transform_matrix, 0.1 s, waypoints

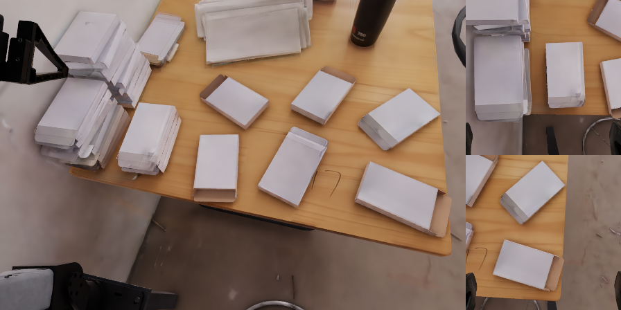R 312 -262 275, 48 1 -88, 3 -100 0, 98. L 274 350 298, 45 -1 -89, -2 -100 0, 98. Camera 63 1 546, 43 18 -88, 20 -98 -10
right matrix: 0.875 0.029 0.483 0.312 0.028 -1.000 0.011 -0.262 0.484 0.004 -0.875 0.275; gripper: 0.098
left matrix: 0.892 -0.016 0.452 0.274 -0.013 -1.000 -0.010 0.350 0.452 0.003 -0.892 0.298; gripper: 0.098

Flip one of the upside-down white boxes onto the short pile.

right matrix: 0.881 -0.036 0.472 0.335 -0.028 -0.999 -0.024 -0.216 0.472 0.007 -0.881 0.258
